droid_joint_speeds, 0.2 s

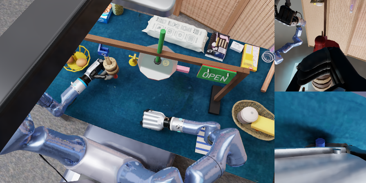R joints 47 -91 3 -57 -156 67 3, 268 -106 14, 11 6 -99, -33 95 2, 16, tips -23 87 131, -28 122 131, -29 83 76, -47 87 73, -63 88 64. L joints -39 -101 12 -76 64 85 -60, 396 137 137, 9 -96 28, 99 10 2, 19, tips 32 89 131, 37 127 130, 36 85 76, 53 87 71, 70 91 66. Camera 21 -129 1083, 32 13 -94, 36 -93 0

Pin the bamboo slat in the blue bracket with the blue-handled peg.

[0.00, 0.00, 0.00, 0.00, 0.00, 0.00, 0.00, 1.00, 0.000, 0.000, 0.000, 0.000, 0.000, 0.000, 0.000, 0.000, 0.000, 0.000, 0.000, 0.000, 0.000, 0.000, 0.000, -0.03, 0.05, -0.02, -0.06, -0.02, -0.02, 0.01, 1.00, 0.000, 0.000, 0.000, 0.000, 0.000, 0.000, 0.000, 0.000, 0.000, 0.000, 0.000, 0.000, 0.000, 0.000, 0.000]
